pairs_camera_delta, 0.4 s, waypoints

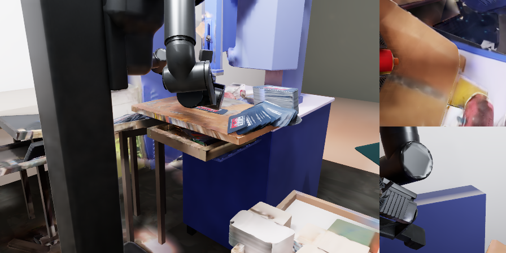R -23 -265 1319, -37 -45 81, 91 -3 40, 11. L -1 -190 1679, 25 48 84, 93 11 -34, 29. Camera 362, 0 -95 -31

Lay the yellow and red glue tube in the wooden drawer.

R: position x=+0 y=+0 z=+6 rotation rx=-1.7 ry=+3.1 rz=-2.5 grip=-11 | L: position x=-2 y=-15 z=-15 rotation rx=+0.2 ry=+1.9 rz=+0.5 grip=-29
